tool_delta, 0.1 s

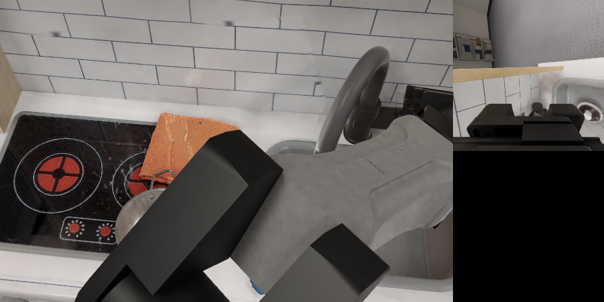R 209 506 398, 29 62 73, -10 78 -62, 22. Camera 586, 0 83 56, 100 0 0

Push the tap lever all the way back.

R499506503499499500500
